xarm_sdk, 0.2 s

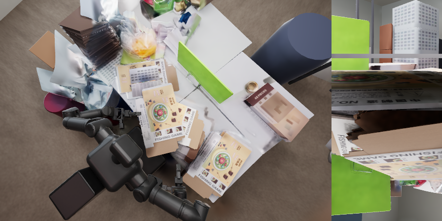R 208 -302 216, 66 72 -20, 14 14 98, 26. L 238 217 142, 77 -64 0, 0 0 -100, 4. Camera 253 -105 1484, 13 14 -98, 75 -66 0
right.set_servo_cartesian([207.6, -302.1, 215.6, 101.5, -0.2, 137.3])
right.set_gripper_position(208)
left.set_servo_cartesian([238.4, 217.5, 141.6, -90.0, -0.2, -129.9])
left.set_gripper_position(35)

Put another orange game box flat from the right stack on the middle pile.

right.set_servo_cartesian([207.7, -302.7, 215.0, 101.6, -0.2, 137.2])
right.set_gripper_position(207)
left.set_servo_cartesian([239.5, 217.2, 140.1, -92.0, -0.2, -129.9])
left.set_gripper_position(0)
